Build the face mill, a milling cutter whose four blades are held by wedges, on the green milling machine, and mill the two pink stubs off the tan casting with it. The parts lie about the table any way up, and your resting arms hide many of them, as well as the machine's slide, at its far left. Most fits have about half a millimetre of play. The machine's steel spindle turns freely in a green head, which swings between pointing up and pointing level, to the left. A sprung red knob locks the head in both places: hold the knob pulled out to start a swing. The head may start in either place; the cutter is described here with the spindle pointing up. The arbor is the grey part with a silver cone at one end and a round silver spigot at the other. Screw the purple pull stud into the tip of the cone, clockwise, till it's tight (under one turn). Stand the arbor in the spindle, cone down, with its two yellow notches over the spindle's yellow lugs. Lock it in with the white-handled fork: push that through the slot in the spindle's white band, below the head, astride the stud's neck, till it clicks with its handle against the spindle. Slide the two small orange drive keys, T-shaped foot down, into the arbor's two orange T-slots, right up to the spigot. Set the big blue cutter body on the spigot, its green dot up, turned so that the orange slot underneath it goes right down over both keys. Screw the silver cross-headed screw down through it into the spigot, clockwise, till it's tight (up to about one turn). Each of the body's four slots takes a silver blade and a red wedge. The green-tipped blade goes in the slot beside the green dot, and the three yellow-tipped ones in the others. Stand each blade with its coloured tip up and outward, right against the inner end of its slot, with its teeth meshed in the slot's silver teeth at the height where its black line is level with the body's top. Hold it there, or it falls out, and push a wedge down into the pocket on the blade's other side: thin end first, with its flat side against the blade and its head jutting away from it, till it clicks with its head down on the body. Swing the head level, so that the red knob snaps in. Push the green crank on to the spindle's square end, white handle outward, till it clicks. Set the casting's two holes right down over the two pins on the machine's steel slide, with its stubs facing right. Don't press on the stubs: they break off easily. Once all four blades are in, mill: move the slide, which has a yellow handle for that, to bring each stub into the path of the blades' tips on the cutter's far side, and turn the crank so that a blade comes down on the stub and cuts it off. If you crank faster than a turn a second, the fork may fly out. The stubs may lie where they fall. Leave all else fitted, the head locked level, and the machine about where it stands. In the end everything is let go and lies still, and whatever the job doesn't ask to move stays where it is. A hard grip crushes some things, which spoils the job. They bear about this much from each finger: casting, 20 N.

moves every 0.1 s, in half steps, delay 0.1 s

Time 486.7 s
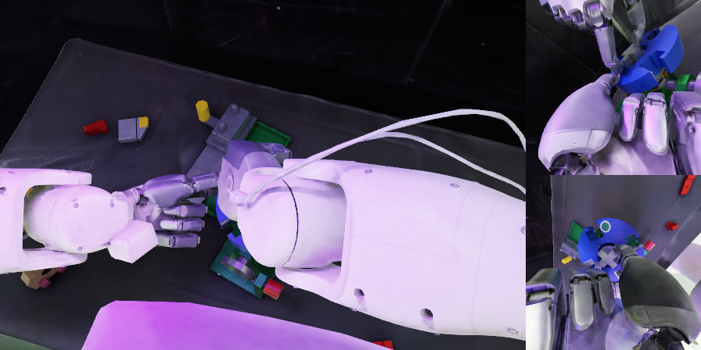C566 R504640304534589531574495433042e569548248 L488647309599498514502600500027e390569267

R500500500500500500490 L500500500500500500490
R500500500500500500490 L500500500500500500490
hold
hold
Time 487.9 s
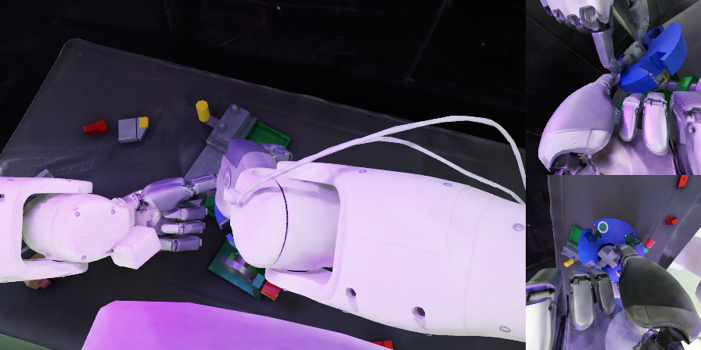C566 R503640303535589528569496428042e568549248 L487647309598498520502600500027e389570267

hold
hold
R502500502500506500490 L501500496
R505500503502510498490 L501500494500496500490
R507500505502512498490 L500500492
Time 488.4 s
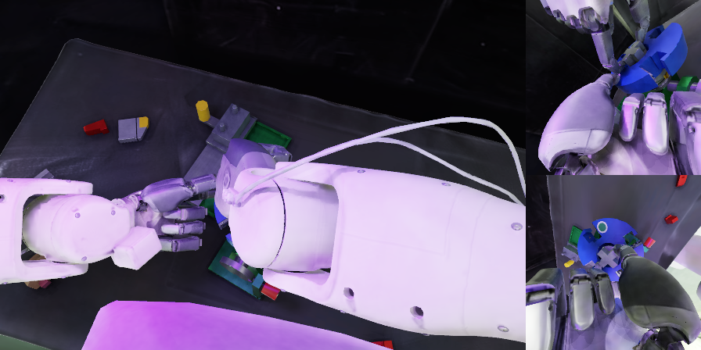C566 R503640303536589527567496426042e568549248 L487647308598498521502600500027e389570266

R507498505502512498490 L500500492498496498490
R508498506502512498490 L500500492
R505498505502506498490 L501500494
R505498503 L503500495
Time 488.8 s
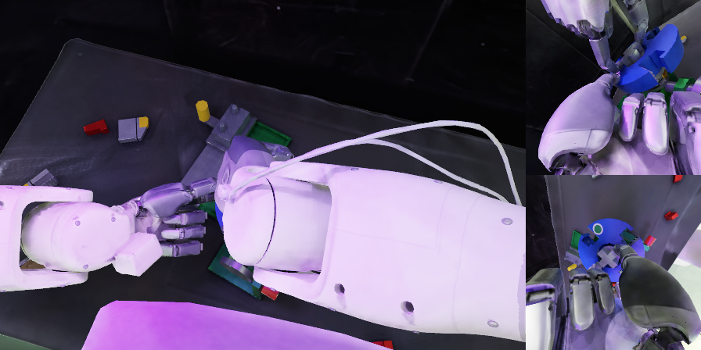C566 R504640304538589525562495422042e567550249 L487647307597498524502600499027e388570266

R505498503e506506501 L503500497
R505498505e507508503
R505498503 L501500496
R505498503 L501500496
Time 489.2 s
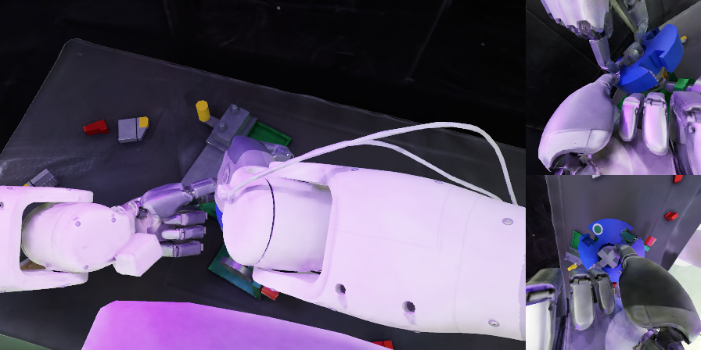C566 R504640304539589525562495422042e568550249 L487647307597498524502600499027e388571266

R505498503 L501500496
R505498503 L502500498
R505494505502502500522 L503500497
R505490505502502500522 L503500495
R503492503502502500518
hold
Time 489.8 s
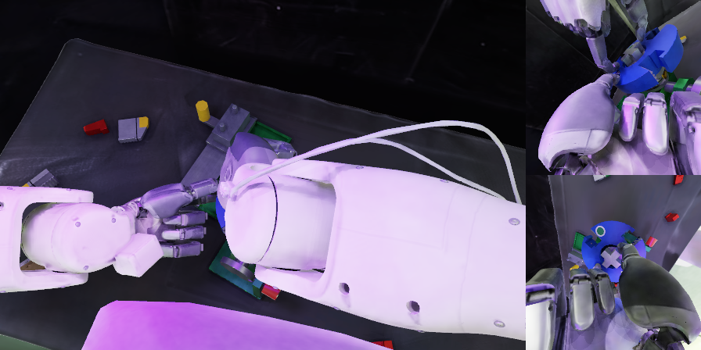C566 R505639304539588526561496421056e568550249 L487647307597498524502600500027e388571266

hold
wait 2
L502500498500500500522
L502500498500500500522
L502500498500500500517
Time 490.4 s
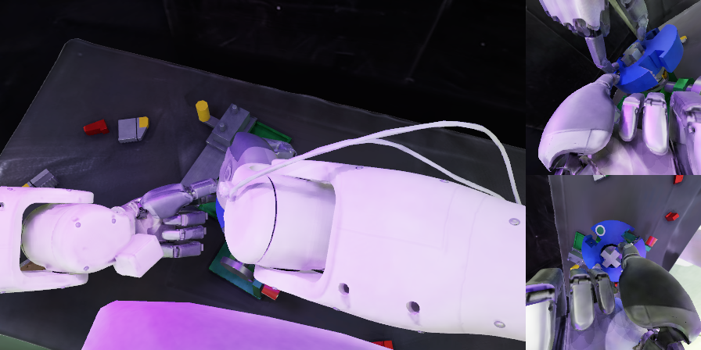C566 R504638304539588526561496421057e568550249 L487647307597498524502600500034e388571266

hold
hold
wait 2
R500492500 L493500497
R498484498 L487500497
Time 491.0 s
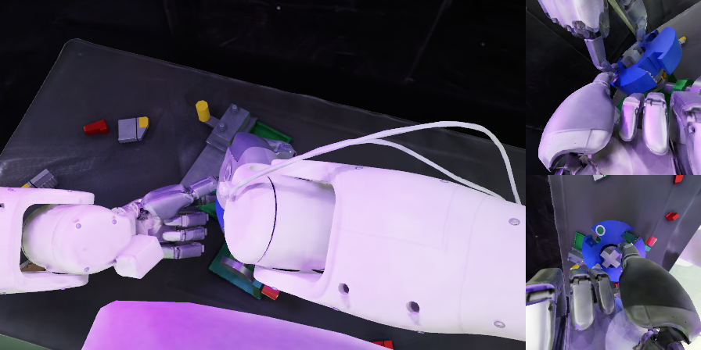C566 R504638304539588526561496421057e568550249 L487647307597498524502600500043e388571266

R498484498 L485500497
R500486498 L487500497
R500486498 L489500498
R498488500 L491498498
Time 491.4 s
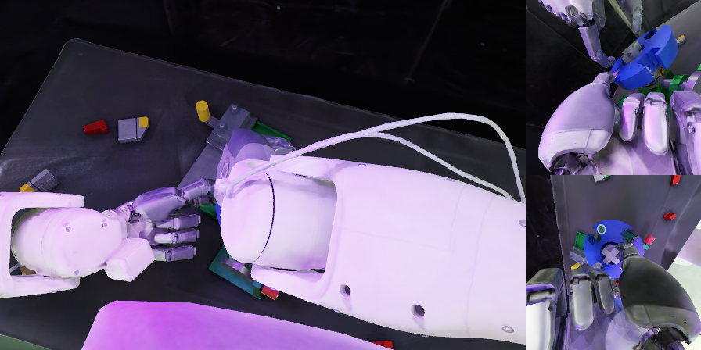C566 R504635304539588526561496421057e568548248 L484647306597498524502600500043e386571263

R498490500 L491498498
R500490500 L491500498
R500492498 L493500497
R500492498 L493500497
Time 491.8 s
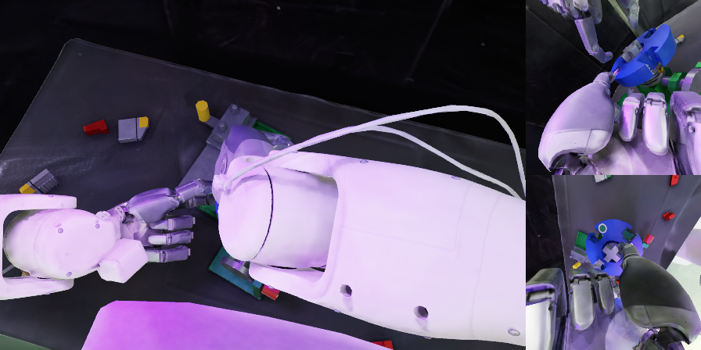C566 R504633304539588526561496421057e568547247 L483647306597498524502600500043e385571262

R500492500 L493500497
R500492500 L494498499
R500492500 L494498499
R500494500 L495500497
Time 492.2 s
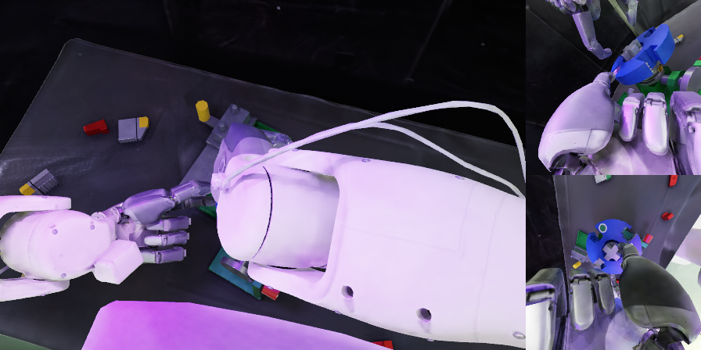C566 R503631304539588526561496421057e569547246 L481647305597498524502600500043e383571260

R498494500 L495500497
R498492500 L494500499
R500492498 L494500499
R500492498 L494500499
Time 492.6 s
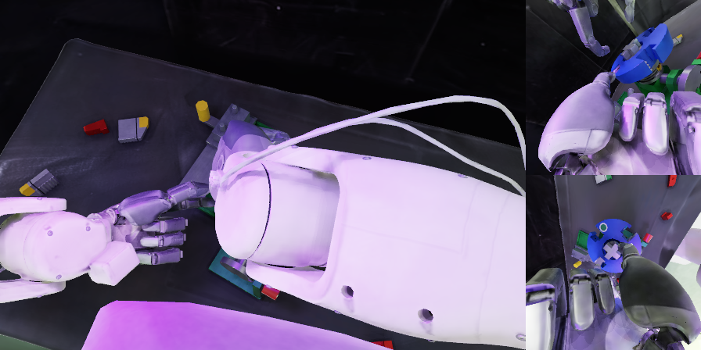C566 R503630303539588526561496421057e569546246 L480647305597498524502600500043e382572259

R500492500 L494498499
R500496500e505506503 L496498499
Re505508503
hold
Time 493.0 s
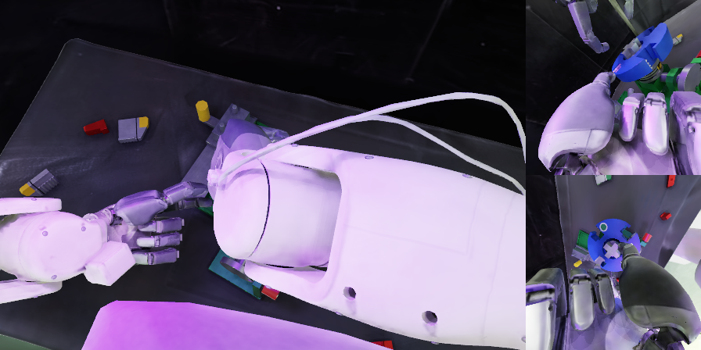C566 R503629303539588526561496421057e569546246 L479647305597498524502600500043e381572257

hold
hold
R500508502495494507500 L498500500500510500500
R500516500489488513500 L494502501500518500500
R502516500489490515500 L494500501500520500500
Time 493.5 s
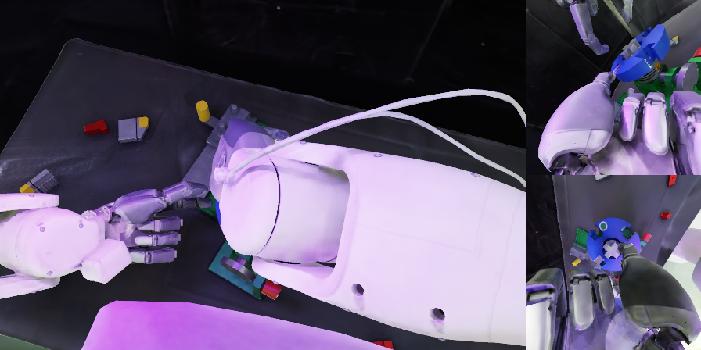C566 R503630303535590524564496423057e571547246 L478647305598498519502600500043e381572257

R502510500494494510500 L496500501500512500500
R502510500494494508500 L497500503500510500500
R500512500492492510500 L496500501500514500500
R502512500492492510500 L496500501500514502500
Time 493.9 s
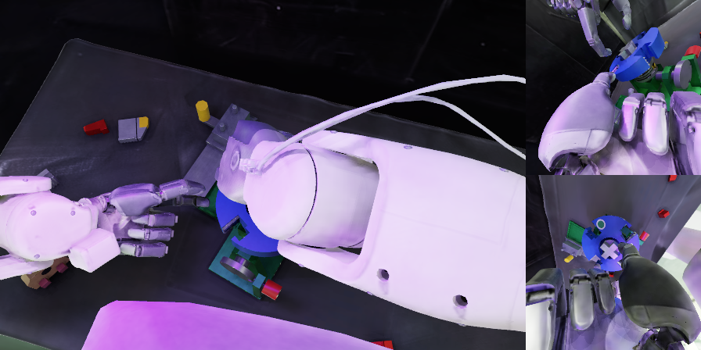C566 R503632303526594521569497427057e575550245 L477647305600498508502600499043e382571258

R502512500494492510500 L496502501500512502500
R500510500495494507500 L496500501500510500500
R500504500 L494500501500516500500
L495500503500522500500
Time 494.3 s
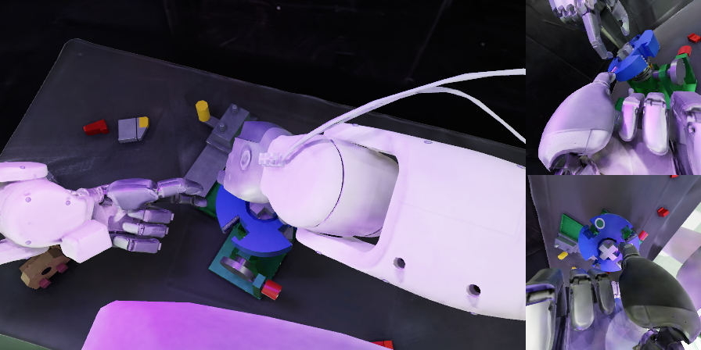C566 R503635303520596518572498431057e577552245 L476647306600498498502600499043e383570260

L496502501500520500500
L496502501500520500500
L494502501500524500500
L494502501500520500500
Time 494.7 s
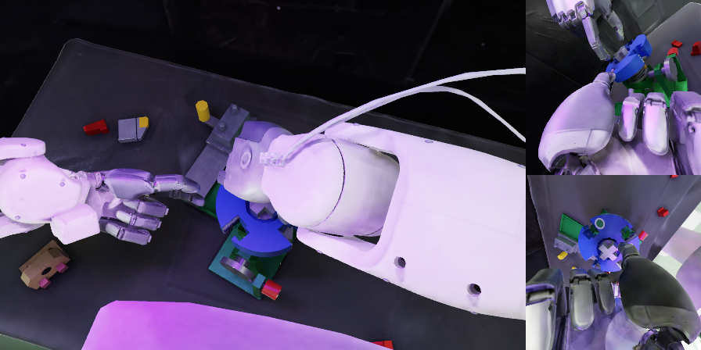C566 R503635303520596518572498431057e577552245 L475647306598498482502600499043e387569263

L502500500500512500500
L505500497500508500500
L505502497500506502500
L508500498500506502500
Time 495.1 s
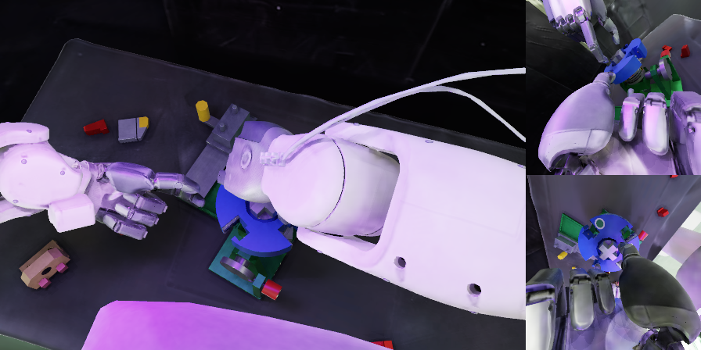C566 R503635303520596518572498431057e577552245 L475647306596498473502600499043e390568266

L508500498500508500500e522486518
L505500497500508500500e524486517
L508500498500506500500
L506500499
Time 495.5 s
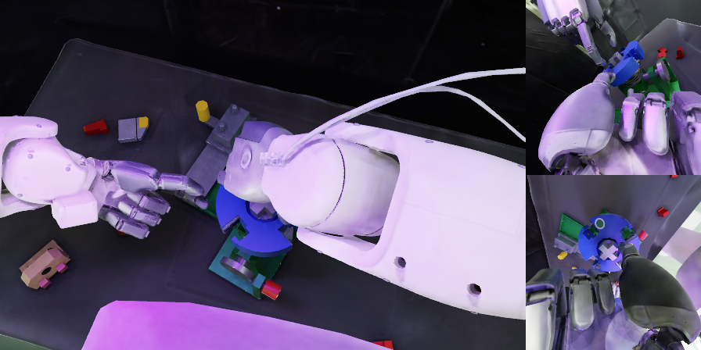C566 R503635303520596518572498431057e577552245 L477647306595499468501600499043e393566269

hold
hold
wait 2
R500504500 L506498499
R500506500 L514498497
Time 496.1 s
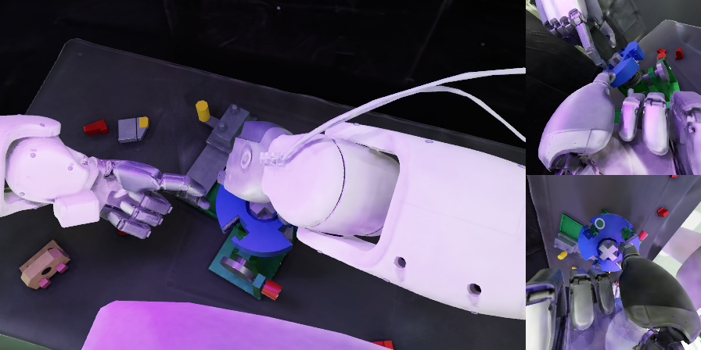C566 R503635303520596518572498431057e577552246 L477647305594498467501600498043e394566269

R502506500 L516498497
R502506500 L513500495
R500506502 L511500495
R500506502 L509500496
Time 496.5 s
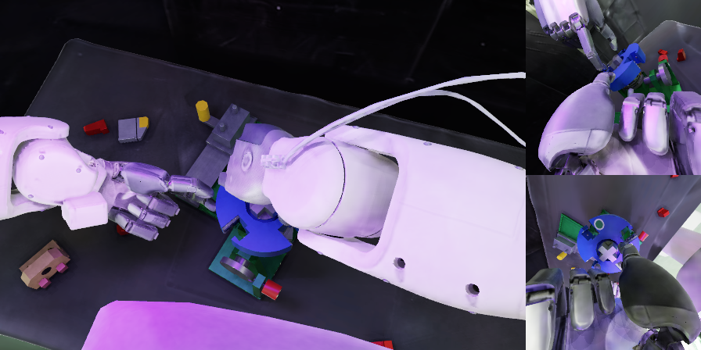C566 R504636303520596518572498431057e577553246 L480647305594498467501600499043e395565270

R500504500 L508500498e514490509
R500504500 L508500498e514490509
R500506500 L509498496
R500506500 L507500496
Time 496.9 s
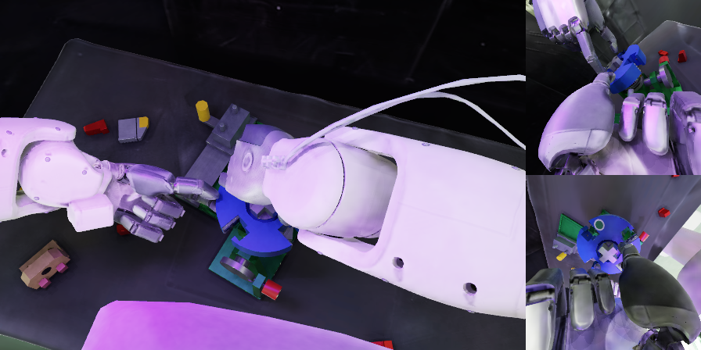C566 R504637303520596518572498431057e577553246 L482647304594498467501600498044e397564271

R500504500 L508500498
R500504502 L506500499
R502504502 L506500499
R502504500 L508500498
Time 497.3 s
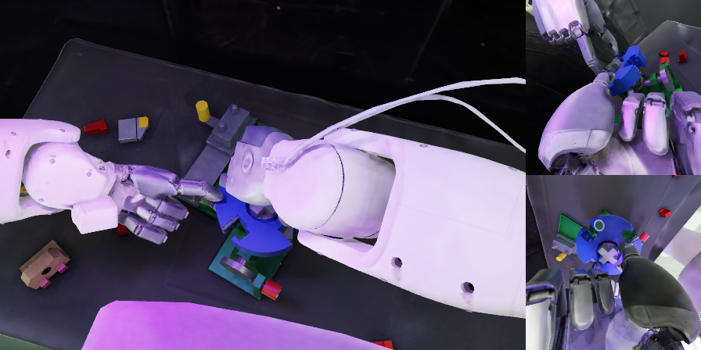C566 R504638304520596518572498431057e577554246 L483647303594498467501600499044e397564272

L506500499
R500504500
R500506500 L504500499
R500508500 L505500497
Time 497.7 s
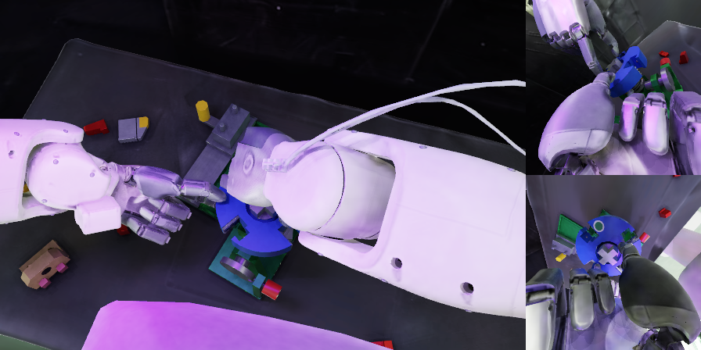C566 R504638304520596518572498431057e577554247 L484647303594498467501600499044e398564272

R500508502 L503500497
R500506502 L504500499
R500504500500500500460 L502500500500500500460
R500502500500500500460 L500500500500502500460
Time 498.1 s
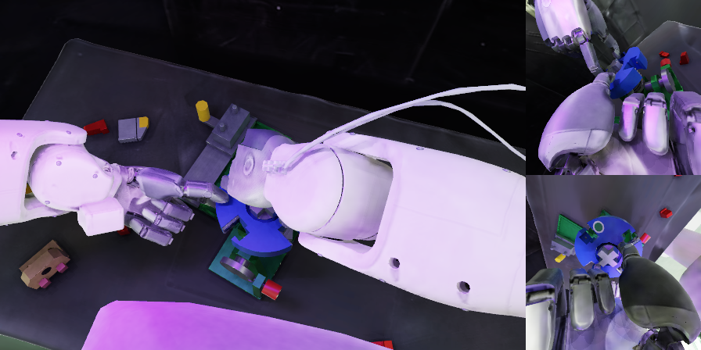C566 R504640304520596518572498431049e577555247 L485647303594498467501600499035e398564272

R500500500500500500462 L500500500500502498476
R500500500500500500463 L502500500500500498476
R500500500500500500463 L502500500500500500476
hold
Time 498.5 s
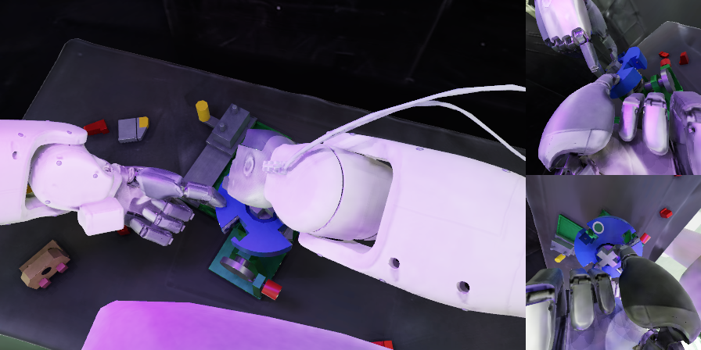C566 R504640304520596518572498431041e577555247 L485647303594498467501600498027e398564272

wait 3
R500500500500504500490 L499500496500494500490
R500498500500508500490 L499500494500490500490
R500498500500510500490 L499500494500488500490
R500500500500510500490 L501500494500488500490
R500500500500510500490 L501500494500488500490
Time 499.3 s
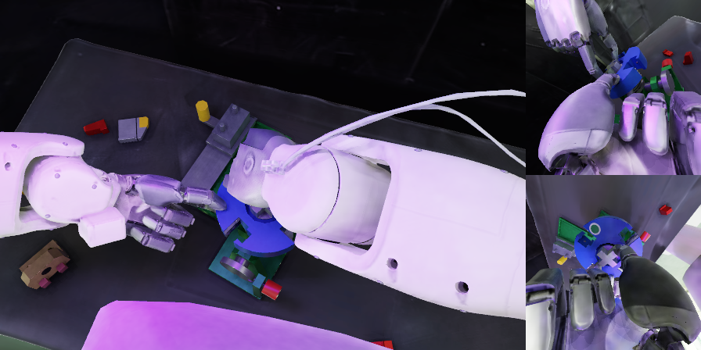C566 R504640304521597516568498427041e577555247 L485647301597498474501600499027e396564271

R500500500500510500490 L501498494500488500490
R500500500502510500490 L501498494500488500490
R500500500502510500490 L501500494502488498490
R500498500500506500490 L499500496502494498490
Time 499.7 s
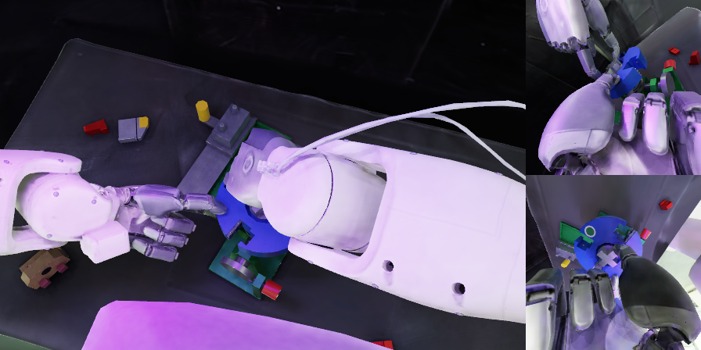C566 R504640303522596515563498422041e577555248 L485647300598499483501600499027e393564269

R500498500500506500490 L500500498500494500490
R500500500500510500490 L501500496500490500490
R500500502500506500490 L502500498500492500490
R500500502500506500490 L502498498500492500490
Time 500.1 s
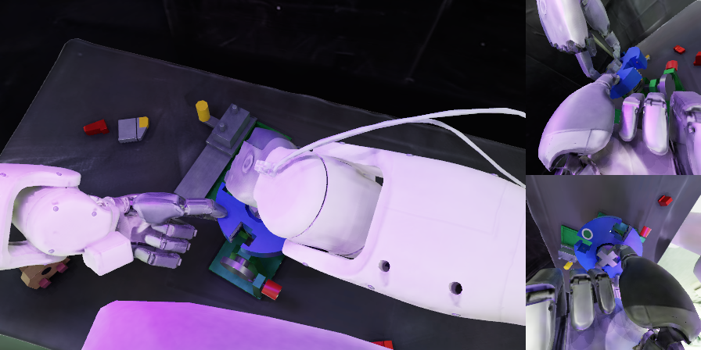C566 R504640303522597513558498419041e576556248 L486647299599498490502600499027e391565267

R500498500500510500490 L501500496500490500490
R500498500502506500490 L502500498500494498490
R500500500502506500490 L502498498500494498490
R500500500500508500490 L501498496500490500490
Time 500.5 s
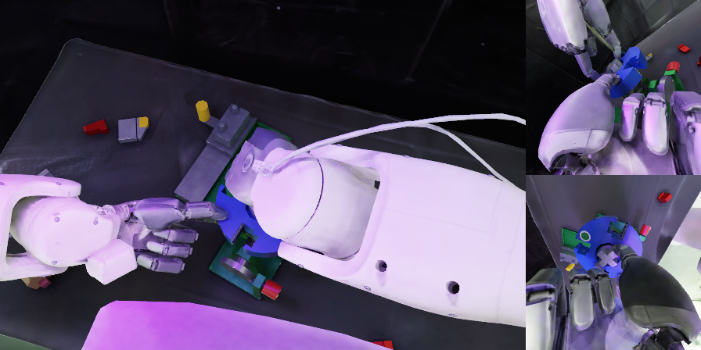C566 R504640303523597512554498416041e576556248 L486647298600498496502600499027e390565266

L501500496500492500490
R500498502500506500490 L502500498502492500490
R500498502500510500490 L503498495502490500490
R500500500502506500490 L502498498500494498490
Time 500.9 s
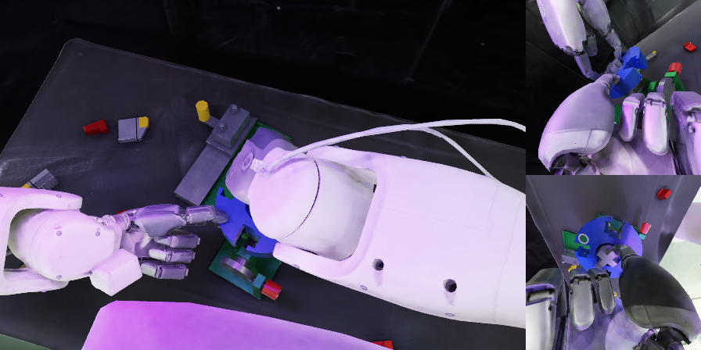C566 R504640303523597511550498414041e576556248 L486647297600499502501600499027e389566265

hold
hold
hold
hold
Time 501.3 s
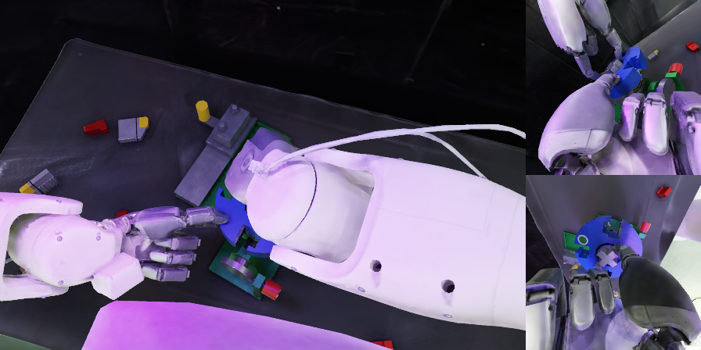C566 R504640303524596511548498412041e576557249 L486647296600498505502600499027e389566265

R500498502500508500490 L502500498500498500490
R500498502500514500490
R500500500500516500490 L502500498500496500490
R500500500500516500490 L502500498500494500490
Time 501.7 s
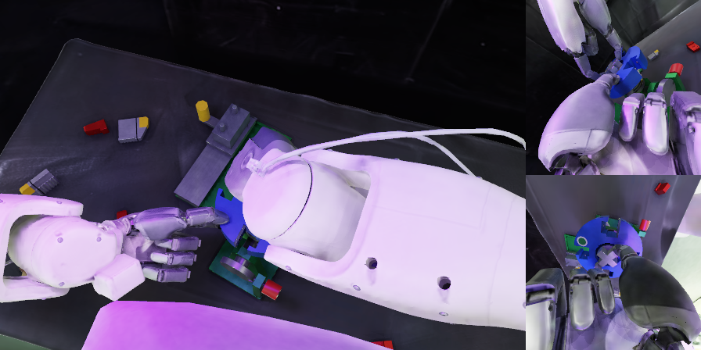C566 R504640303524597509542498409041e575557249 L486647296600498506502600499027e388566265

R500500500500514500490 L502500498500494500490
R500500500500514500490e482484502 L502500498502494500490
R500498502500508500490e484482500
hold
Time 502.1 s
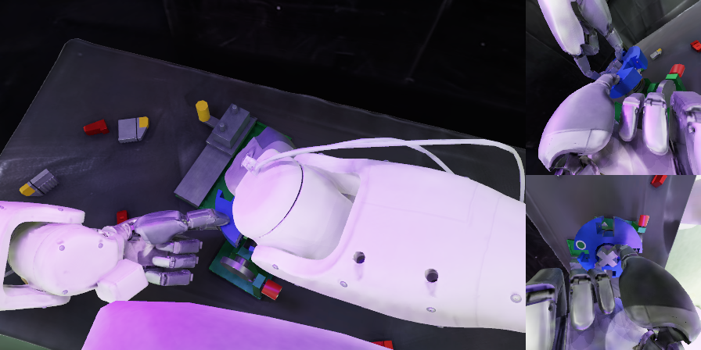C566 R504640303525597506532498405041e573556250 L487647296599498510502600499027e388567264

hold
hold
R500496500502502500518
R500494500502502500518
R500490502500486500517 L498500502500506500490
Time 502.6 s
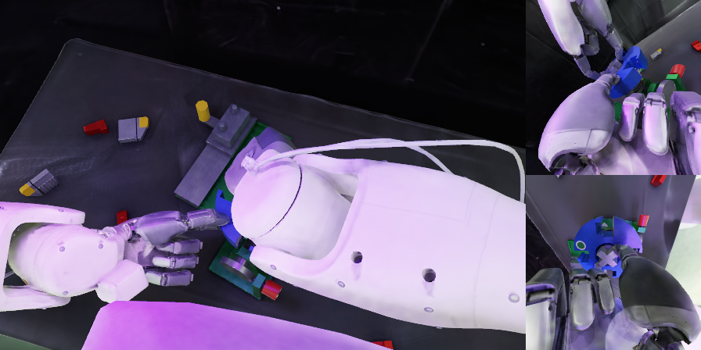C566 R504640303525597507531498405046e572555249 L487647296599498510502600500027e388567264

R500490500498472498500e501476485 L497500507500514500490
R500494500500470498500e499478488 L497500507500516502490
R498500500500470500500 L497500507500514502490
R500502498498470500500 L497500507500514500490
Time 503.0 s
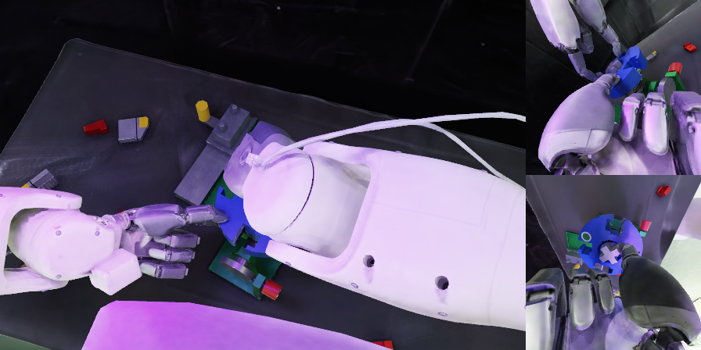C566 R504638304524596512549498413054e573552247 L486647297600498500502600500027e389566265

R500502498500470500500 L498502509500514500490
R500502498500470500500 L498502509500514500490
R500502498498470500500 L497500507500514500490
R500502500498470500500 L498500509500514500490
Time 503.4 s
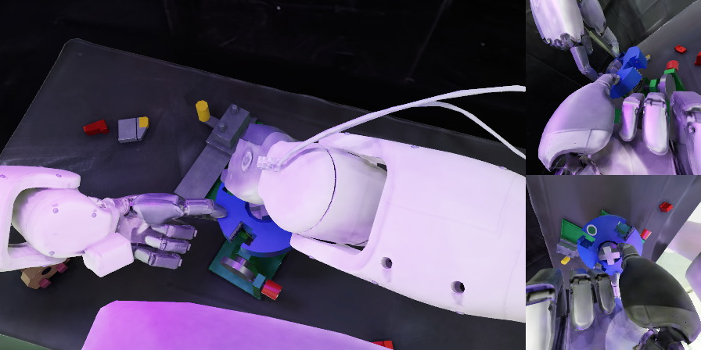C566 R504638304521596517568498427054e575551246 L485647299599498489502600499027e391565267

R500502500500470500500 L500500508500514500490
R500500498500470500500 L500500508500514500490
R500500498498470500500 L500500508500514500490
R498502498498472500500 L500500508500514500490
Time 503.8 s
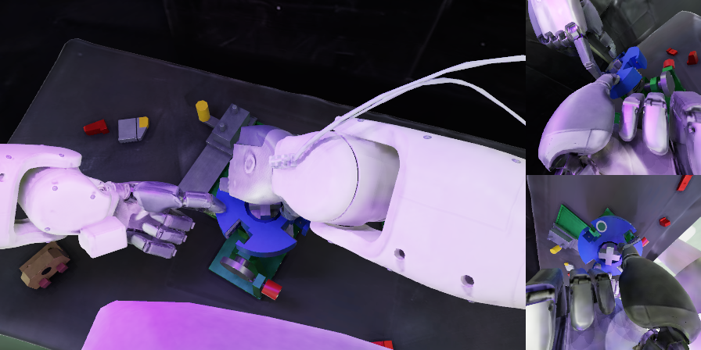C566 R504637304516596522584499445054e575551246 L485647301597498477502600499027e394564270

R498504498498472500500 L500500508500514500490
R499502496500482500500 L501500506500508500490
R499502496500486500500 L501502504498506500490
R498502498498478500500 L499500506498510500490
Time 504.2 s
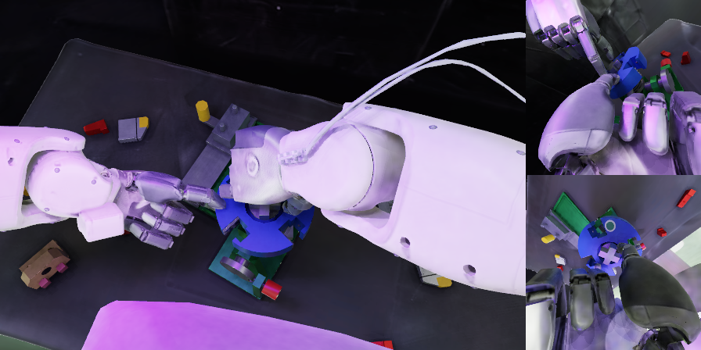C566 R504637305512596524592499460054e575552246 L485647302595498469502600499027e397564272

R498504498498480498500 L501500506500508500490
R497502497500482498500 L501502506500508500490
R497502497500478500500 L500500508500510500490
R499502496498482500500 L501500506500508502490
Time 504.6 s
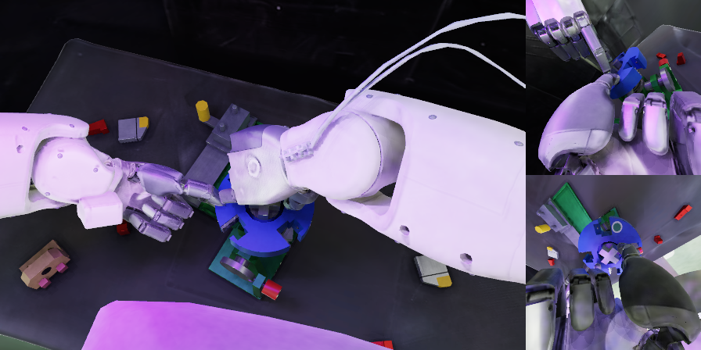C566 R503637305509596526597498475054e574552247 L485647304592498462502600498027e400564274

R499506496498492500500
R498508498e486490501
R498510498e484486502
R500508498
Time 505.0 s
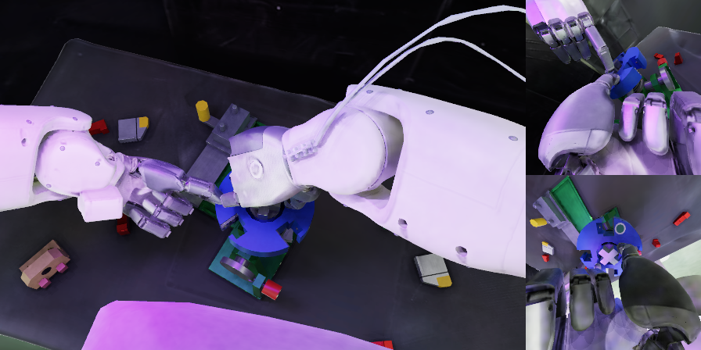C566 R503638305507596525598498481054e573552248 L485647304591499459501600499027e401564275

R499508496
R499504496 Le509492504
R499502496 Le509492504
hold
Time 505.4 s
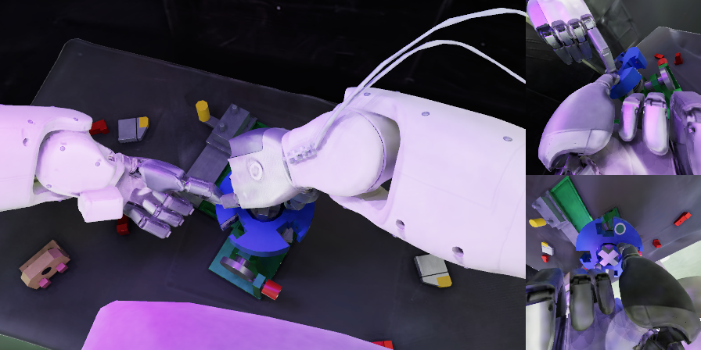C566 R503639305507596526598498481054e572552248 L485647304591498459501600498027e402564275

hold
hold
hold
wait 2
R500504500
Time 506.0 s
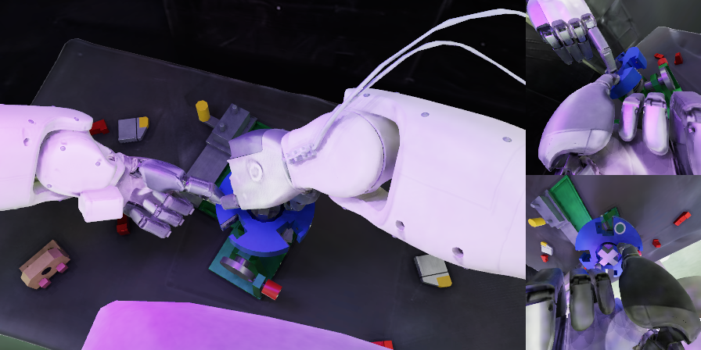C566 R503639304507596525598498481054e572552248 L485647304591499459501600499027e402563275

R500506500
R500506500
R498502500500500500460
R500502500500500500460e492492500
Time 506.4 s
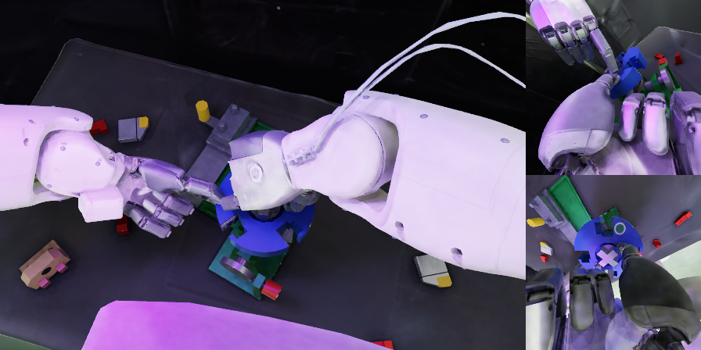C566 R503640304507597525598498481054e572552248 L485647304591499459501600499027e402563275

R500502500500500500462e492492500
R500500500502500500462
R500500500500500500462
hold
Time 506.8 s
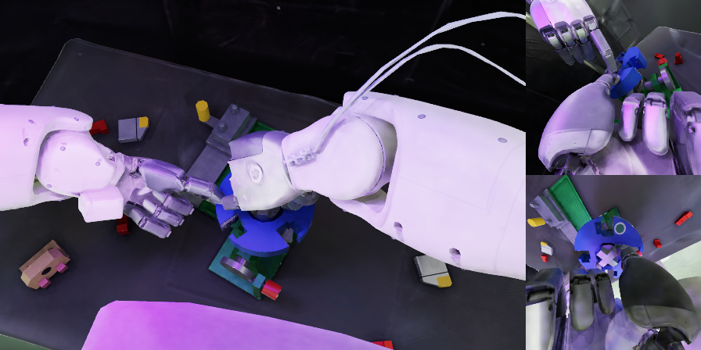C566 R503640304506596525598499481042e571551248 L485647304591499459501600499027e402563275

hold
hold
hold
R500502500500506500490 L500500498500496500490
R500502500500510500490 L499500496500494500490
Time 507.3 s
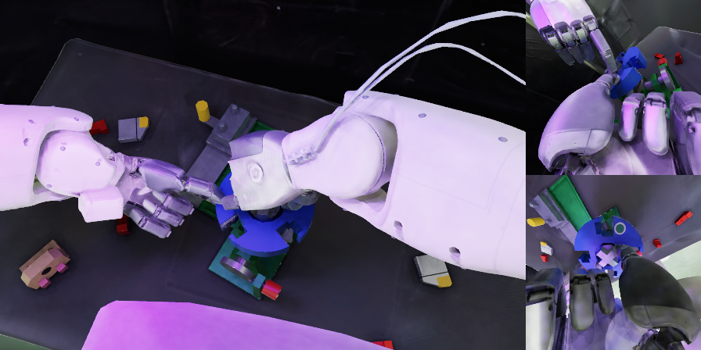C566 R503640304507597525598499480042e571551248 L485647304592499460501600499027e402563275

R500500502502514500490 L499500496500494498490
R502500502502514498490 L501500494500492498490
R502500502500514500490 L501500494500492500490
R502500502500514500490 L501500494500494500490
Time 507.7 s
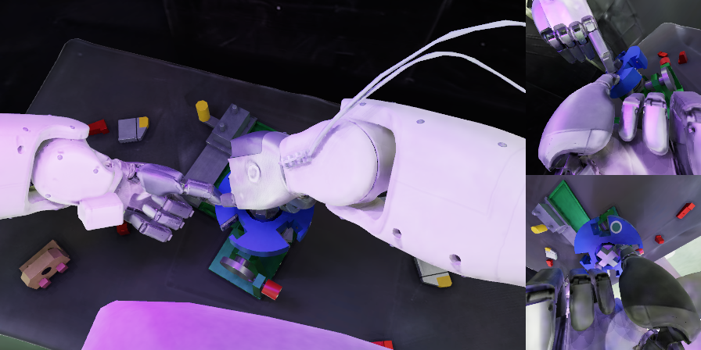C566 R503640304509597524596498471042e571550247 L485647304594498465501600499027e400563274

R500500500500500500490 L500500500500500500490
R500500500500500500490 L500500500500500500490
hold
R502498500 L498500498
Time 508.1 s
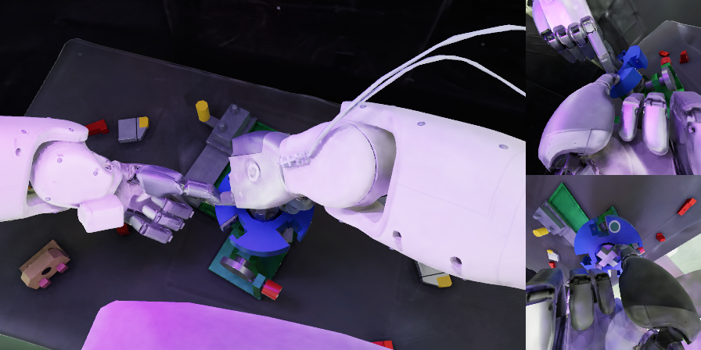C566 R503640304510597524595498468042e572550247 L485647304594499466501600499027e400563273

hold
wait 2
R502500500500506500490 L500500498500498500490
R502500500500510500490 L500500498500496500490
R500500500500510500490 L499500496500494500490
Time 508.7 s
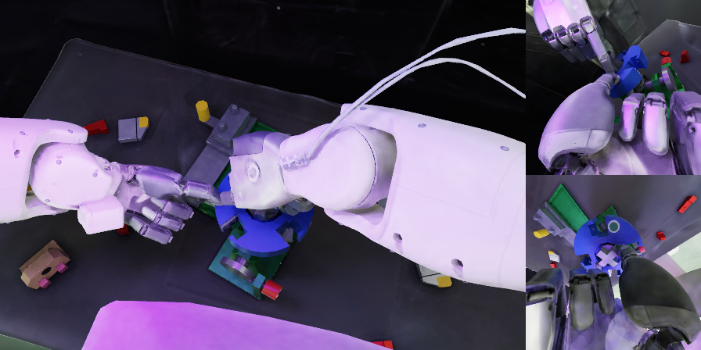C566 R503640304510597524594499465042e572550247 L485647303595499467501600499027e399563273

R500500502500512500490 L499500496
R500500502500512500490 L499500496500496500490
R500500502500512500490 L501500494500494500490
R502500502502514500490 L501500494
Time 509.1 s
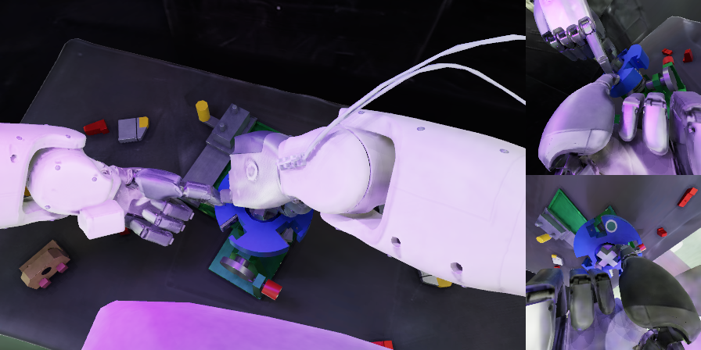C566 R503640304512597522591498459042e572549247 L485647303596499471501600500027e398563272

R500500500500500500490 L500500500
R500500500500500500490
hold
L502500500
